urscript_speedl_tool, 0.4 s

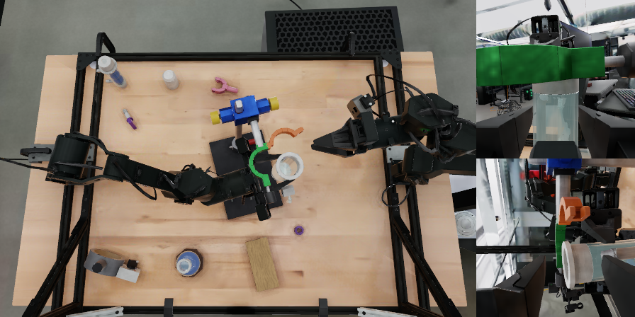R 155 636 166, -98 10 -15, 9 99 6, 41. L 98 690 129, 94 -24 26, 28 8 -96, 46. Camera 949, -1 98 21, 100 1 0

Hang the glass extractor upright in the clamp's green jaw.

speedl(in_tool([0.000, 0.000, 0.000, 0.00, 0.00, 0.00]), a=5) # right
rq_move(123) # right
speedl(in_tool([0.009, -0.013, -0.002, 0.03, -0.01, -0.09]), a=5) # left
rq_move(254) # left
